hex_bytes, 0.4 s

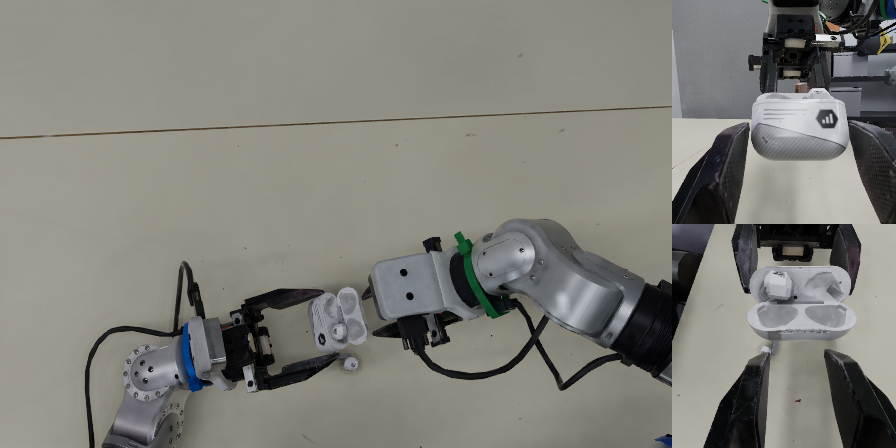R 39 805 150, -68 72 -15, -26 -4 97, 28. L -15 809 139, 92 -33 22, 24 2 -97, 54. Camera 940, 0 96 28, 100 0 0

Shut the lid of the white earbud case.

8D98227A68057E9813D328008008007F87F880AD8B
